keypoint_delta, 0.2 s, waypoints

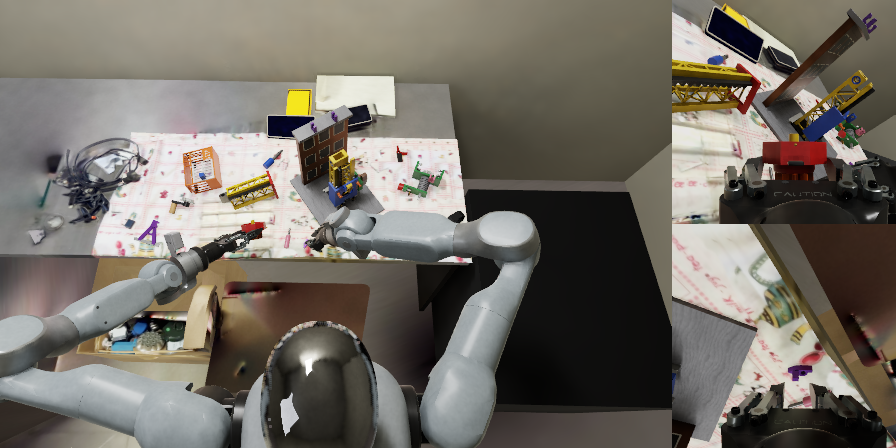R -83 1174 501, -44 86 28, -55 -1 -83, 28. L -238 1099 498, 67 40 63, 68 -67 -30, 65. Camera 1221, 0 90 43, 100 0 0

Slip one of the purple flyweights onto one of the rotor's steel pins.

R497508505504501502499501494 L500500500472527513528472488
